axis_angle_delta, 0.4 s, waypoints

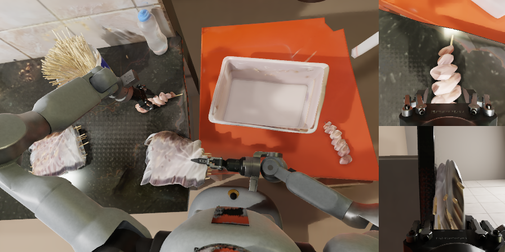R 246 145 24, 6 100 0, 1 0 100, 47. L 499 326 18, 15 -31 -94, -90 -44 0, 64. Camera 137 -8 973, 25 18 -95, 5 -98 -17

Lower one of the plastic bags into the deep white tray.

right position: 0.0 0.0 0.0; rotation: 0.54 -0.74 0.40 0.4; gripper: 0.2
left position: 0.0 0.1 0.0; rotation: 0.94 -0.24 -0.24 0.4; gripper: 6.5
